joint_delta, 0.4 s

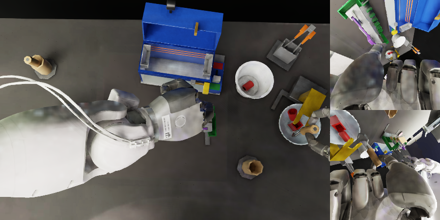R joints 84 -95 -21 111 -75 -13 11, 385 -303 177, 23 62 -75, -95 31 -3, 16, tips -50 -75 197, -47 -97 196, -29 -70 100, -9 -76 95, 9 -85 85. L joints 126 -26 -51 112 -115 -17 -13, 416 -34 224, 45 -18 -88, 33 -88 35, 30, tips -47 77 194, -44 114 194, -23 78 97, -4 79 90, 17 85 83. Camera 302 11 866, 16 1 -99, 4 -100 -1

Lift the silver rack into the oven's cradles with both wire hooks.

R500500500500500500500484t500500500i500500500l500500500 L269288671352715480545502i500500500m500500500r500500500
